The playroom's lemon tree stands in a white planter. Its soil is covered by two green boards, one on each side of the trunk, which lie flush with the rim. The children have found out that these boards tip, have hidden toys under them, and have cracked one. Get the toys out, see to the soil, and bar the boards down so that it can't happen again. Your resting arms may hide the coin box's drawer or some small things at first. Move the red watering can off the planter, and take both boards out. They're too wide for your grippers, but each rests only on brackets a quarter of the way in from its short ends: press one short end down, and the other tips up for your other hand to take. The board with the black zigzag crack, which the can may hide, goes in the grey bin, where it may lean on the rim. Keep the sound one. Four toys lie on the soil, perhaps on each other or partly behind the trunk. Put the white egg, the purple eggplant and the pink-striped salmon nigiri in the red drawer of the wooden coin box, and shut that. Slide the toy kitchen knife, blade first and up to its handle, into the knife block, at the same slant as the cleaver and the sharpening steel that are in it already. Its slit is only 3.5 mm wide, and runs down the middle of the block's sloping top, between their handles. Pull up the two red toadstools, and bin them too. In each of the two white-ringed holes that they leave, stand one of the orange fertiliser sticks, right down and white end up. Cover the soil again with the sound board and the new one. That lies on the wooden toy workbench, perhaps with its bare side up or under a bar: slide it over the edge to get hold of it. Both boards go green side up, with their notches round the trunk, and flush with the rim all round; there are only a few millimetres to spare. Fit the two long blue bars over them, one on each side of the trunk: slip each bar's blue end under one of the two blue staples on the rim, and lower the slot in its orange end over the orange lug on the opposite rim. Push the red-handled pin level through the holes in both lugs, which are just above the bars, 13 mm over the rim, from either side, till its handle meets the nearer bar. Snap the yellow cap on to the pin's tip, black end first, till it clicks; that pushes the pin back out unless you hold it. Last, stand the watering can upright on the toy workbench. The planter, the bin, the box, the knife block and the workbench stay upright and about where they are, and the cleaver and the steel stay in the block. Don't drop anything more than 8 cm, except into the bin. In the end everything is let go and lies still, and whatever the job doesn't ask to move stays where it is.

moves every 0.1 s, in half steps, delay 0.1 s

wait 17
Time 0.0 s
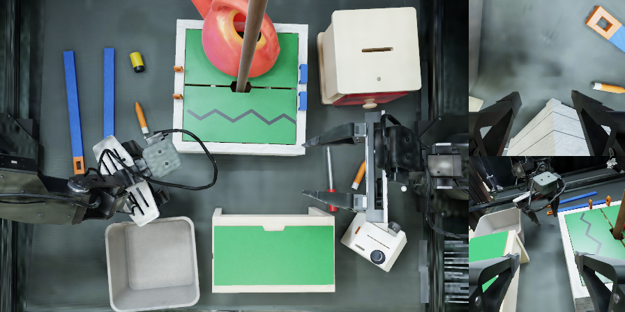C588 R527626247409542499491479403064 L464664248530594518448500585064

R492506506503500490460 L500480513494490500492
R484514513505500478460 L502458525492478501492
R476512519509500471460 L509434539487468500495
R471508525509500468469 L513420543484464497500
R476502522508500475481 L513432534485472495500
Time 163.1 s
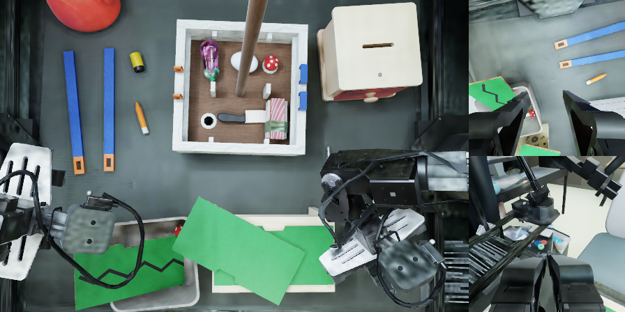C588 R563628201548531418587498550000 L437625237501600499516501599041

R492496488
R495498490
R498498493
R500498494
R501498493
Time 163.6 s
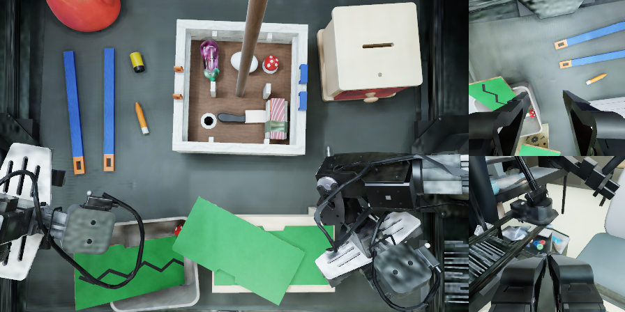C588 R561628200548531418587498550000 L437625237501600499516501599041

R500498494
R500496494
R501496496
R501498496
R501496496
R501496496
R501498496
R501498496
R501496496
R501500496
R501504496
R501506496
R502508494
R502510494
R504510495
R507510495
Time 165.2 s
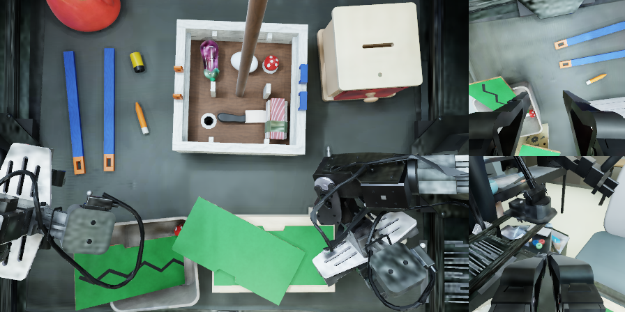C588 R561629200547531418587497549000 L437625237501600499516501599041

R507512495
R508514497
R508516497
R508520497
R510524498
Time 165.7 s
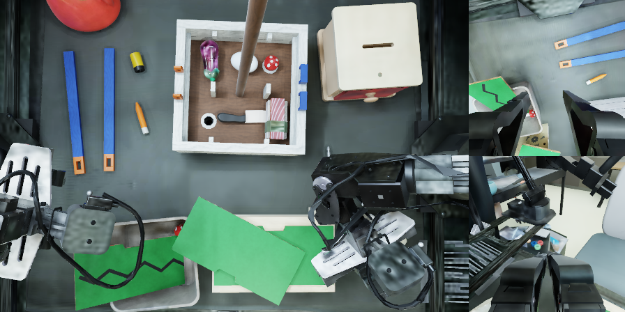C588 R560629199547530417587499549000 L437625237501600499516501599041

R510522498
R511522499
R511522499
R511522499
R511522499
R511522499
R511522499
R511522499
R511522499
R511522499
R511522499
R513522500
R513522500
R511522499
R511522499
R513504500
R511484499
R510486503504512498500
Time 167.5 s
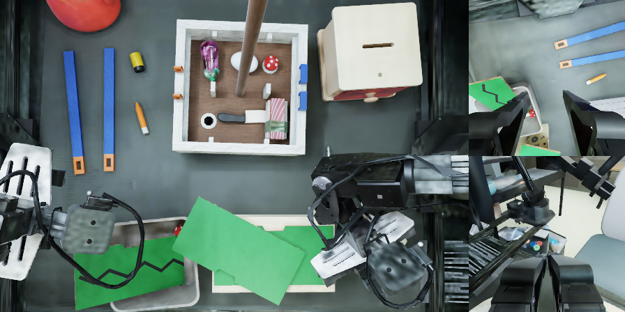C588 R560629199547530417587499549000 L437625237501600499516501599041

R507486504503526500500
R503490505500540500500
R499494507500548500500
R499498507500550500500
R501500508500548497500
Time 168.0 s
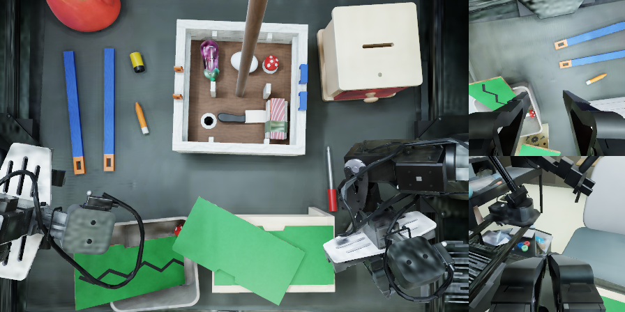C588 R561628200527532409596499528000 L437625237501600499516501599041

R499500507500546497500
R499500507500542497500
R500500506500536497500
R500502506498532499500
R502502504498526499500
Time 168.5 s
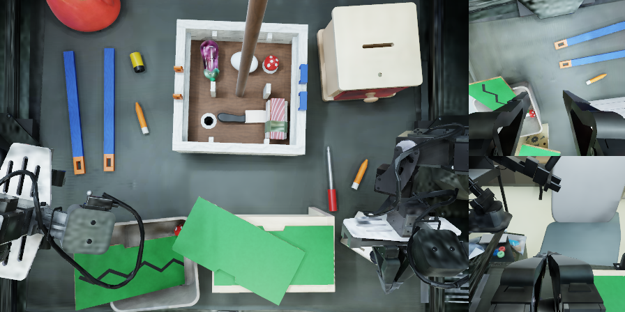C588 R560627202499532405600499498000 L437625237501600499516501599041

R502502504498524496500
R502502504498520496500
R500502503498518496500
R500504503498514496500
R502504501498512496500
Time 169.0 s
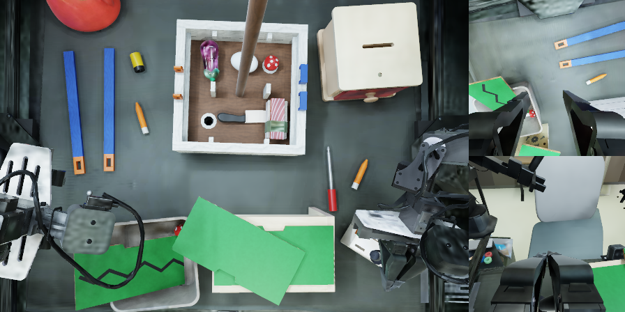C588 R560627202485532406599500484000 L437625237501600499516501599041

R502504501498512496500
R502504501500510497500
R503504503500510497500
R503504503498508496500
R502504501498508496500
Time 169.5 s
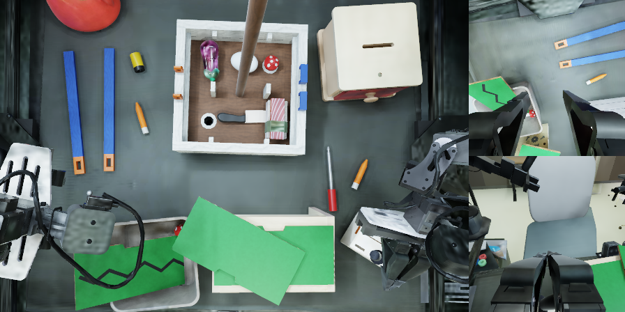C588 R560627203480532407598500478000 L437625237501600499516501599041

R502504501498508496500
R502504501498508496500
R502504501498506496500
R502504501498504496500
R502506501498504496500
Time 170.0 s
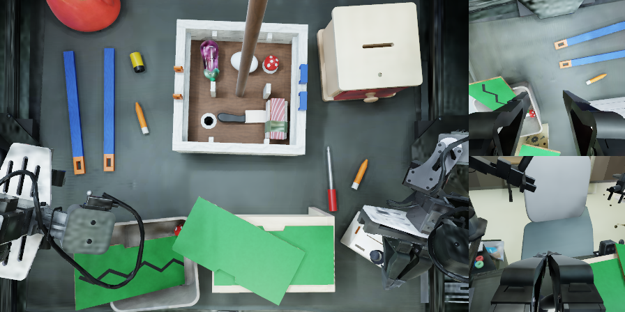C588 R560627203476532408597500475000 L437625237501600499516501599041

R502506501498504496500
R504506501
R503506500
R503504500
R503504500
R503504500
R503504500
R503506500
R503504500
R503504500
R503504500
R503508500
R503512500
R503514500
R503516500
R503516500
R503518500
R503518500
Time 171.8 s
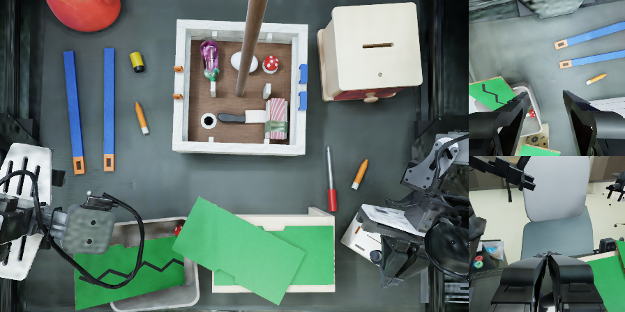C588 R560629203476532408597499475000 L437625237501600499516501599041

R504516498
R503516500
R503518500
R504518501
R506518500
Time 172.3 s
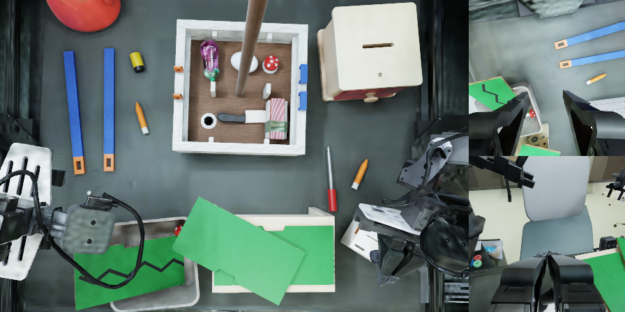C588 R559630203476531408597500475000 L437625237501600499516501599041

R506516500
R506514500
R508514499501500493500
R508514499
R510514501501500493500
R508514499500502494500
R508514499500500494500
R508516499502500494500
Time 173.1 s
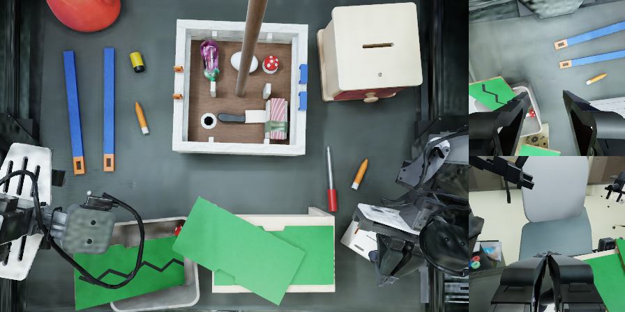C588 R559630203475530408597501474000 L437625237501600499516501599041

R507516501502502494500
R507514501
R510516501501500493500
R510516501501500493500
R510514501502500494500
R508514499
R508514499501500493500
R508496499501500493500
R508476499502500494500
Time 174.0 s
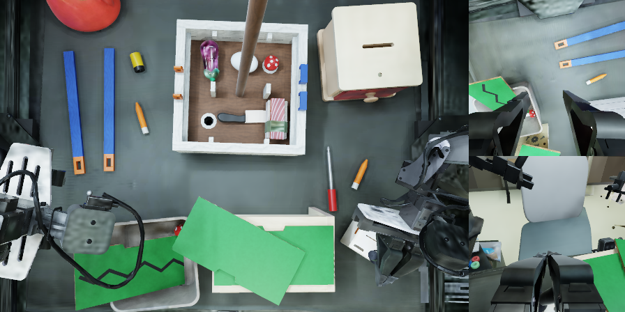C588 R559630203475530408597500474000 L437625237501600499516501599041

R506480502512490495500
R499486504521480500500
R498496506530474499500
R499500504531470498500
R497502503530470499500
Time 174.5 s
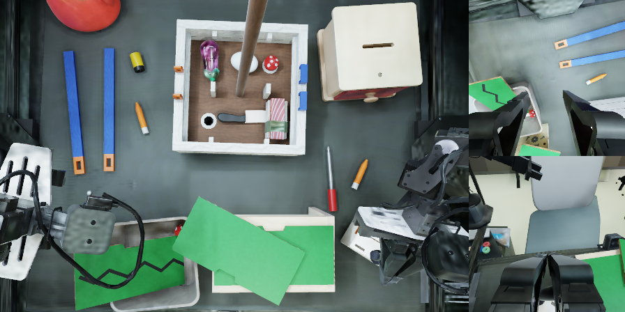C588 R559628204486543411599500485000 L437625237501600499516501599041

R497502503528474498500
R499502502525478498500
R497500503521480500500
R499500502517484499500
R497500500514486499500
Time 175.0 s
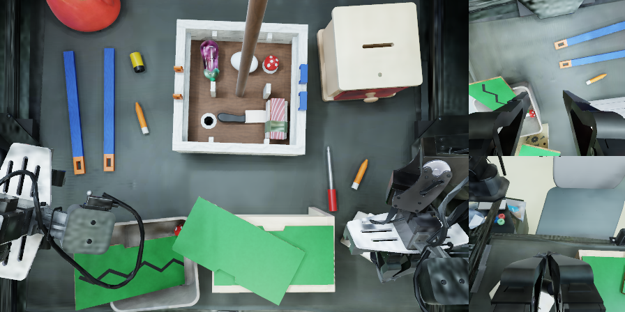C588 R559628206502560420600500503000 L437625237501600499516501599041

R497498500511488499500
R497498497508490499500
R497498497508492499500
R498498499507494498500
R498498499506494500500
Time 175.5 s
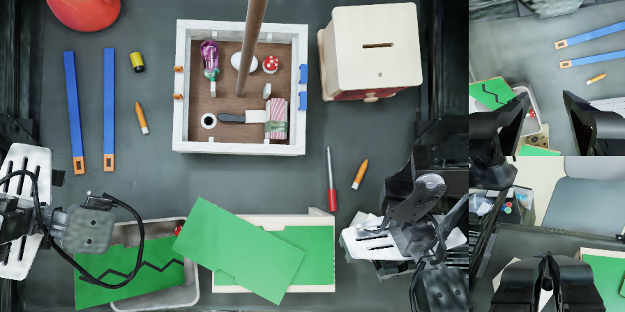C588 R559628206509566426599499511000 L437625237501600499516501599041

R498500496504496501500
R498500496503496500500
R498500496503496500500
R497498497
R498498496503498500500
